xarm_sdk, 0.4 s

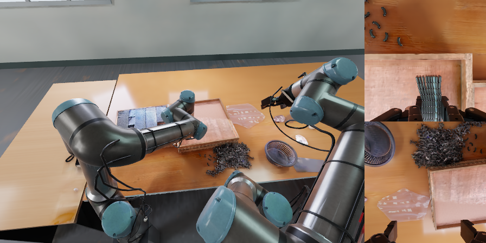R 375 -365 412, 46 4 -89, 0 100 4, 87. L 467 13 110, 0 0 -100, -11 99 0, 28. Camera -118 69 925, 64 -3 -76, -6 -100 -1
right.set_servo_cartesian([375.3, -365.0, 412.2, 177.1, 27.1, 178.9])
right.set_gripper_position(848)
left.set_servo_cartesian([467.1, 12.9, 110.3, 179.9, -0.1, -173.7])
left.set_gripper_position(272)

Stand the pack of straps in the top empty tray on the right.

left.set_servo_cartesian([478.0, 3.1, 98.8, 179.8, -0.1, -173.6])
left.set_gripper_position(2)
